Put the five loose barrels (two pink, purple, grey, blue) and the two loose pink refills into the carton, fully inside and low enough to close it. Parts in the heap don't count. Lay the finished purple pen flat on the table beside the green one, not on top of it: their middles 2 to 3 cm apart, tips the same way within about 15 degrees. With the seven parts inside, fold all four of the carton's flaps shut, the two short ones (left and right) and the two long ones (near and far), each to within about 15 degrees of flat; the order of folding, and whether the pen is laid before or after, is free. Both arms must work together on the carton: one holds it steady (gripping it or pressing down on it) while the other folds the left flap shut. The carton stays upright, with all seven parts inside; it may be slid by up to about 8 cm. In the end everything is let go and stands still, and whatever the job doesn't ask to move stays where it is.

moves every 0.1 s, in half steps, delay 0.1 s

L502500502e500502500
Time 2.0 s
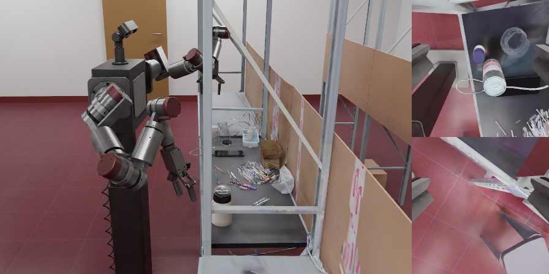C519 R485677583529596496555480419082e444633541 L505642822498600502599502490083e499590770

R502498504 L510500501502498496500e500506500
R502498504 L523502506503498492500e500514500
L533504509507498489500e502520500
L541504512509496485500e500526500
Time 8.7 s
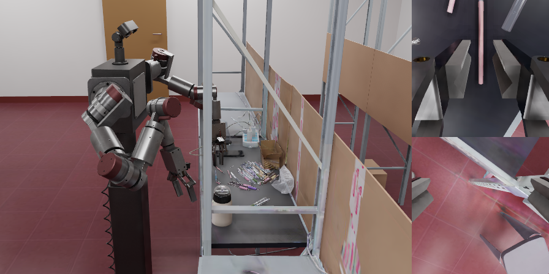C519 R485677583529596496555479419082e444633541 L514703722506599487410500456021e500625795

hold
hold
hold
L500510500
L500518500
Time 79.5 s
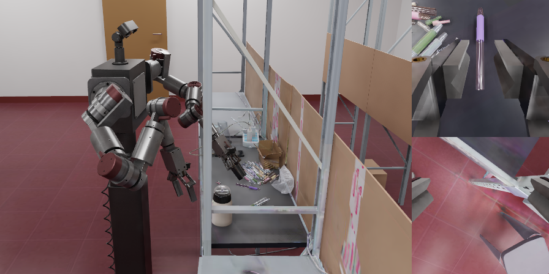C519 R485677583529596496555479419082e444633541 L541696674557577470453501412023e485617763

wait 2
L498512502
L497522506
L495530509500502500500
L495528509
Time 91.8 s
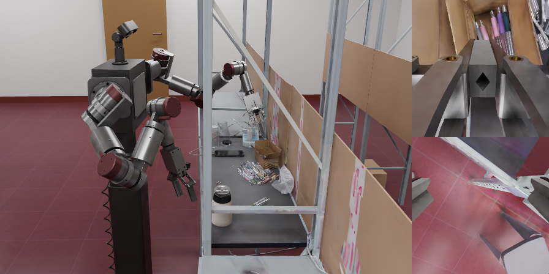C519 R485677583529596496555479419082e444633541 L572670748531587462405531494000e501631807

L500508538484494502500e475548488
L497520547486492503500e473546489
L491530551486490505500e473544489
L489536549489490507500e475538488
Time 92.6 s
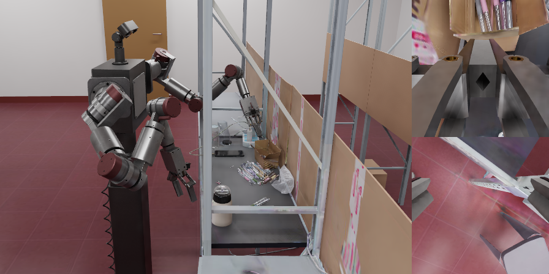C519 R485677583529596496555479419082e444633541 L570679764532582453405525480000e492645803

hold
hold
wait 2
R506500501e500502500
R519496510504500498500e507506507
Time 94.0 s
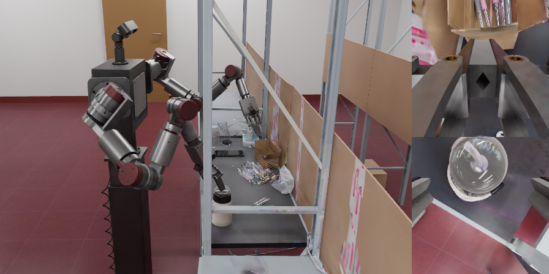C519 R515672600540591513555488417082e457642560 L569680765531582452405525480000e492646803

R585500568512498499500e547520590
R576510573510494503500e544516598
R564520578507490505500e540510605
R550530583501488510500e537504609
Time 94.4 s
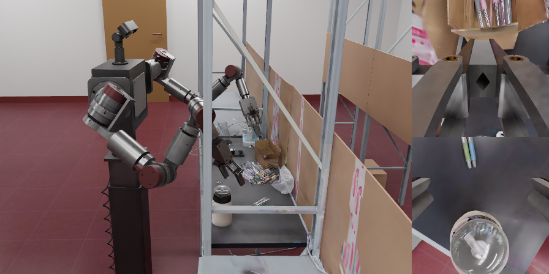C519 R531673611539590520558493419082e466645576 L569680765531582452405525480000e492646803

R533538589497484512500e531496611
R517542595493480515500e525490610
R499548597490474517500e517486609
R485546596488470517500e511482607
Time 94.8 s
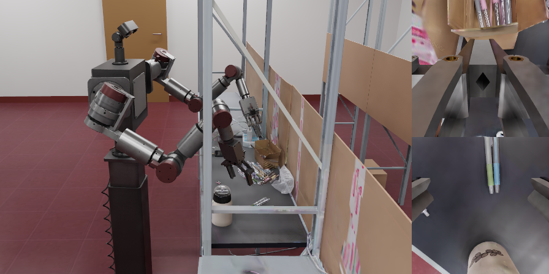C519 R537684631525595520571496430082e471644601 L569680765531582452405525480000e492646803

R471544593484468518500e502478604
R460542586479464516500e496476599
R456534579481462514500e491476589
R453530569481464514500e486476582
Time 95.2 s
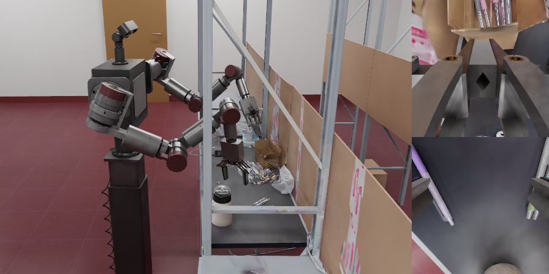C519 R529693648509599511587498451082e472640621 L569680765531582452405525480000e492646803

R452524559479464512500e485476572
R455516549481466508500e482480562
R462510538485472508500e483482552
R467508527486476505500e486484540
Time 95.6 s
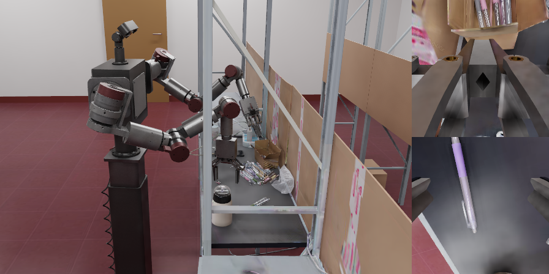C519 R520697657499600497597500474082e469636634 L569680765531582452405525480000e492646803

R478504520490482503500e489490527
R487502511494490503500e494492517
R496500504e497496506
hold
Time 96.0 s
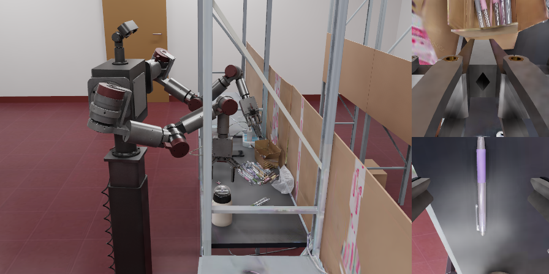C519 R517698660498600492598500482082e467634639 L569680765531582452405525480000e492646803

hold
hold
hold
R500512502500498500460
R502524504500498500460
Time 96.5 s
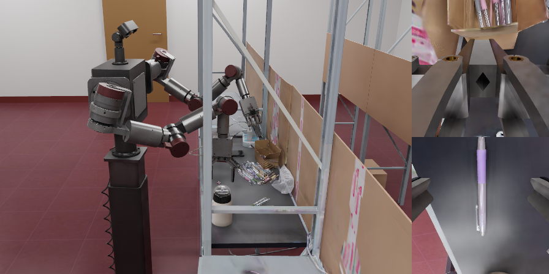C519 R517698660499600492599500483072e467634639 L569680765531582452405525480000e492646803

R502528504500498500460
R500526504500496500474
R500514502500498500488
Re505502491
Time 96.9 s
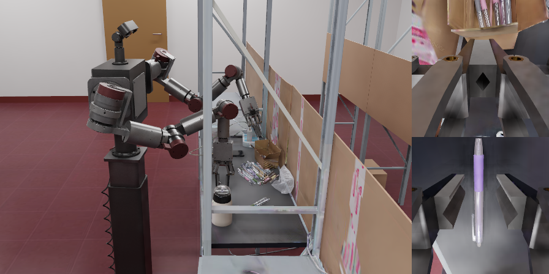C519 R518703660499600492599500485029e466635639 L569680765531582452405525480000e492646803

Re505502491
hold
R500512500
R498522500
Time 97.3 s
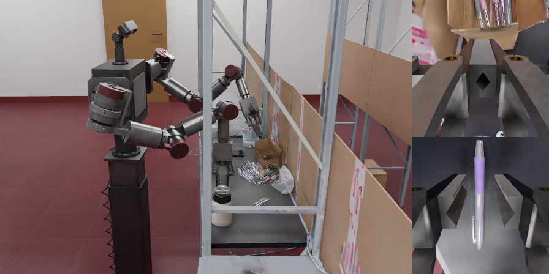C519 R518704661499600492599500485027e466636638 L569680765531582452405525480000e492646803

R498516500
R500510500
R500508500
R500504500500500500473
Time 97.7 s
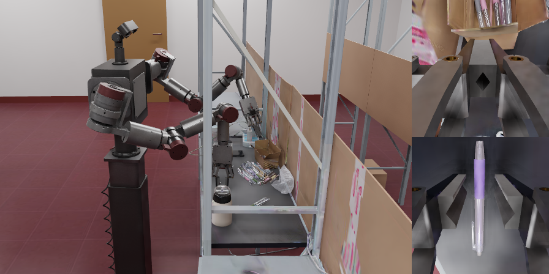C519 R518706661499600492599500485027e466636638 L569680765531582452405525480000e492646803

R500502500500500500473
R500502500500500500486e507502489
R500500500500500500492e507502489
R500500498500500500492
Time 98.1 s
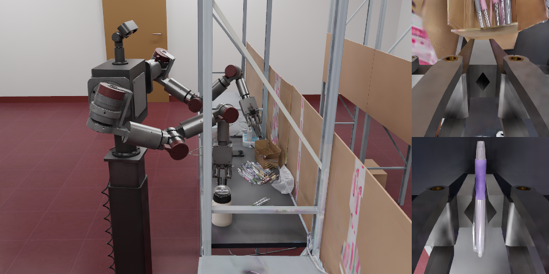C519 R518707661499600492599500485009e466637637 L569680765531582452405525480000e492646803

R500500498500500500492
R500488500
R500476500
R500472500
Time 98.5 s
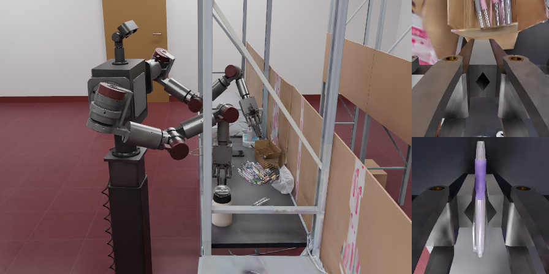C519 R517706661499600492599500485009e467636637 L569680765531582452405525480000e492646803

R500472500
R500470500
R500470500
R500470502
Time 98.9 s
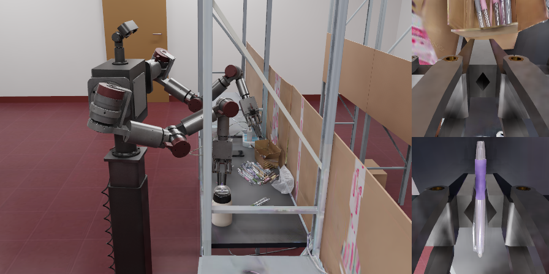C519 R517699661499600492599500485009e468634637 L569680765531582452405525480000e492646803

R502482502
R502494500e509496491
Re507500491
hold
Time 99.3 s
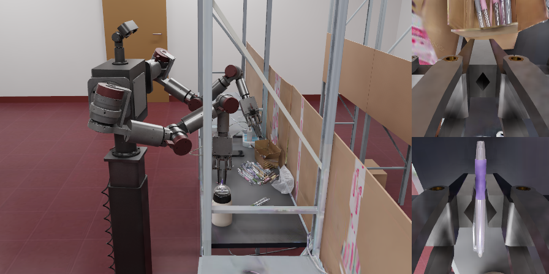C519 R518697661499600492599500485009e469633637 L569680765531582452405525480000e492646803

hold
hold
R500498500500544498492
R500498500499588494492
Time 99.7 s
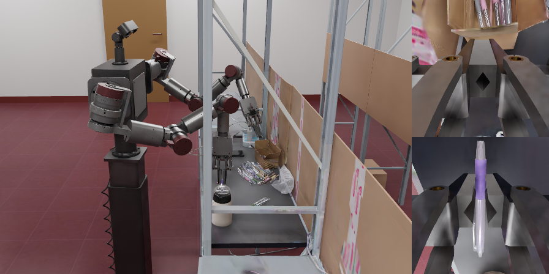C519 R518696660498600492595499470009e469633637 L569680765531582452405525480000e492646803

R500500502499596494492
R500500502499596494492
R500500502499596492492
R498500502499598492492
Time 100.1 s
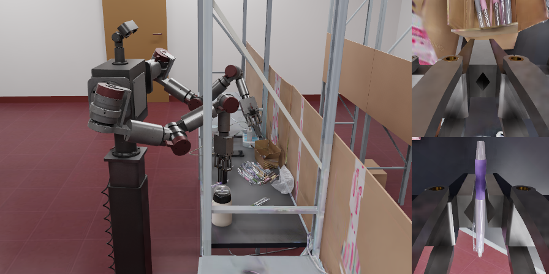C519 R518696660498600493555495417009e468632639 L569680765531582452405525480000e492646803

R496502502499596494492
R498502502499596494492e500498500
R500500502499596494492e502500498
R502498500499594494492
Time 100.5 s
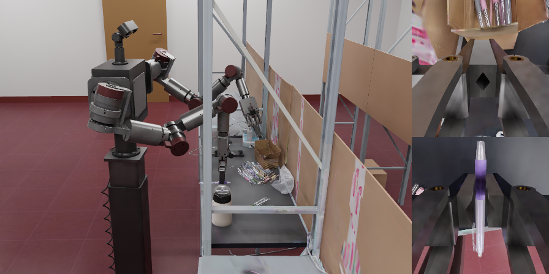C519 R517696661498600493472493404009e466632642 L569680765531582452405525480000e492646803

R500500500499596492492
R498500502499596492492
R498500502499596494492
R500500504499596494492e504498498
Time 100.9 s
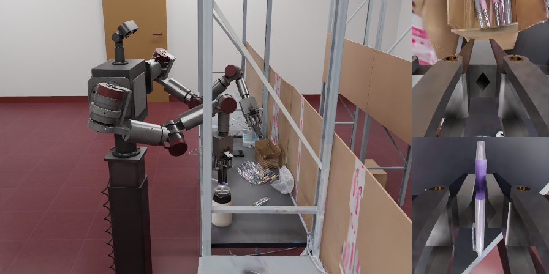C519 R517696661499600493418495443009e465631643 L569680765531582452405525480000e492646803

R500500504499596494492e504500496
R500500500499594494492
R500500500500552496492
R500500502500508498492
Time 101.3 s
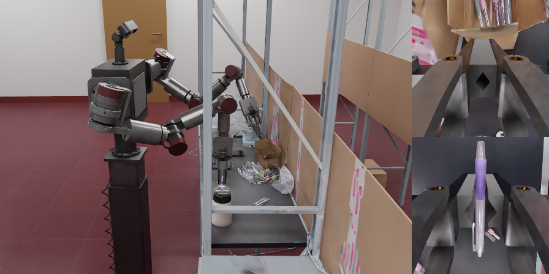C519 R517696661498600493400499509009e465631643 L569680765531582452405525480000e492646803

hold
hold
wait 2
R511502491502508500492e509498489
R542508460504528498492e529498463
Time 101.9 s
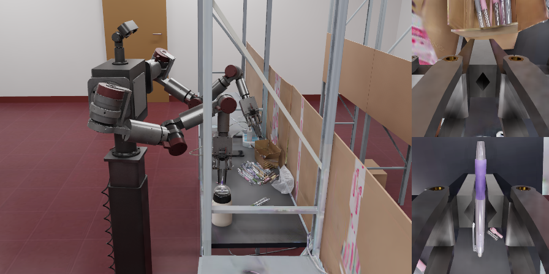C519 R518696661499600493401500513009e467631641 L569680765531582452405525480000e492646803

R577512424508552495492e548498433
R594510396513566493492e556496412
R595504384513570493492e549496405
R580502392512562495492e542492411
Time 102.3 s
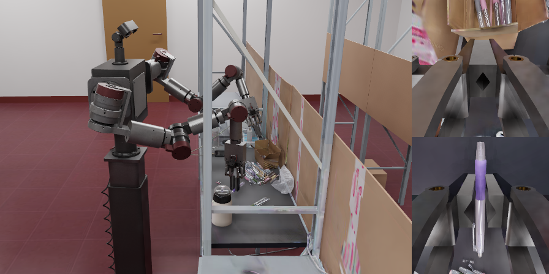C519 R535699643502600501417501556009e474630629 L569680765531582452405525480000e492646803

R551498429510540495492e522496442
R521498466504516498492e508500475
R503500492
hold
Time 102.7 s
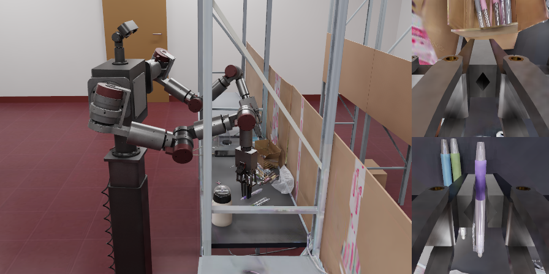C519 R542699633504600505428500569009e478629619 L569680765531582452405525480000e492646803

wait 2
R502512498
R504524498
R502528496
R500518496
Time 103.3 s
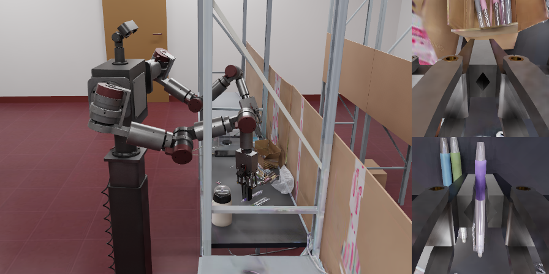C519 R543702633505600505428500569009e478630619 L569680765531582452405525480000e492646803

R500514498
R500516500
R500518500
R500518500
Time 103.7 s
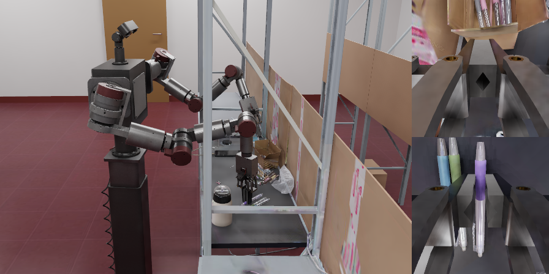C519 R543705633505600505428500569009e478631618 L569680765531582452405525480000e492646803

R498510500500500500514
R498502500500500500505
hold
hold
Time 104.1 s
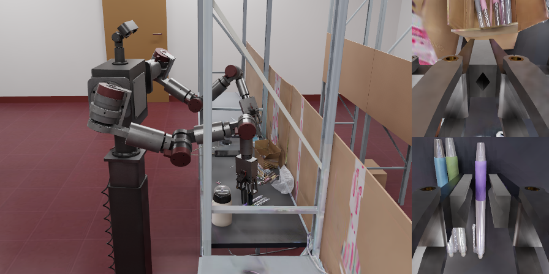C519 R543707633505600505428500570014e477632618 L569680765531582452405525480000e492646803

R500488500
R500476500
R502470500
R500470500
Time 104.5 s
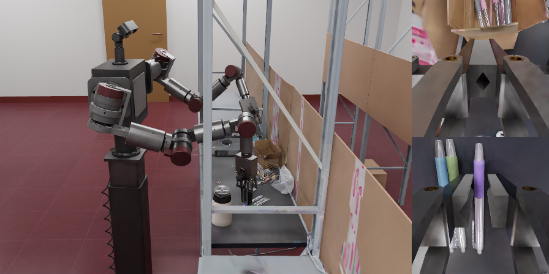C519 R542703633504600505428499570014e478631618 L569680765531582452405525480000e492646803

R500472498
R500472498
R500478500
R500490500
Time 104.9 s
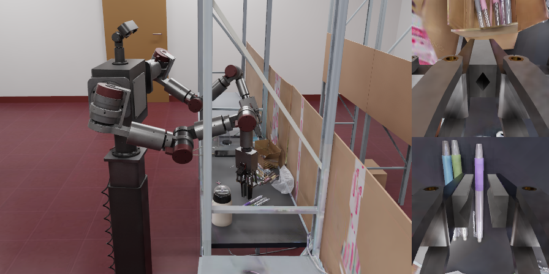C519 R542698633504600505428499570014e479629619 L569680765531582452405525480000e492646803

hold
hold
hold
R511498511502492496500e500500502
R539494544506476483500e498502504
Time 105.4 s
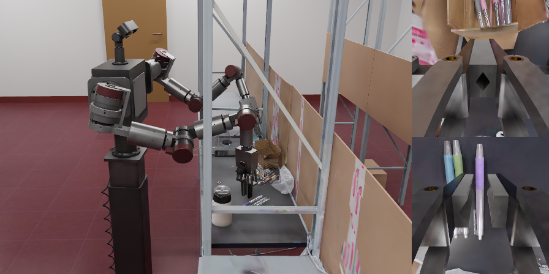C519 R543697633505600505427500568014e479629619 L569680765531582452405525480000e492646803

R569482586513458471500e495506509
R586468620516444460500e495506513
R587454644517440452500e493510513
R575442651517440450500e491512513
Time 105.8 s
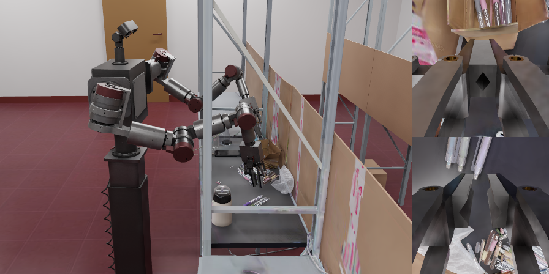C519 R560691657528593523408519535014e478630621 L569680765531582452405525480000e492646803

R558438639514448454500e493508513
R539444611511462465500e495504511
R519462568508478479500e497502506
R507484525503492492500e498502502
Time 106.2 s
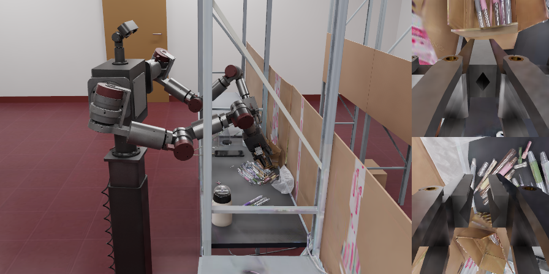C519 R569680680542581541409541510014e477632623 L569680765531582452405525480000e492646803

R501498506
hold
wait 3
R503502506500498498500e498502500
R512504517499492490500e494510501
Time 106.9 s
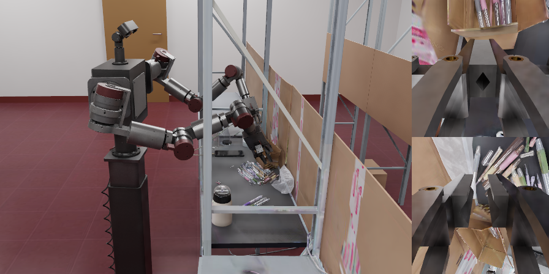C519 R570679681542581541410543509014e476632623 L569680765531582452405525480000e492646803

R519508534498482478500e488518503
R525512548497476470500e482528506
R528514556494474464500e479530508
R526514560494474460500e475534509
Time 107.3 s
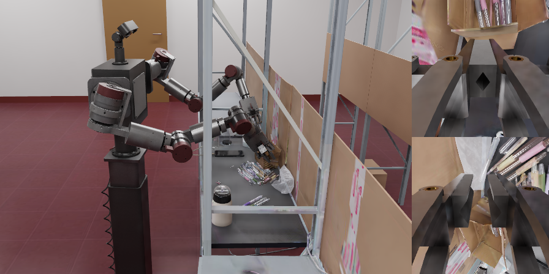C519 R576681690552571547422562492014e473637624 L569680765531582452405525480000e492646803

R524510562494476456500e471536509
R520508556492478459500e471534509
R515504549490482461500e473530509
R510502539492488463500e473530507
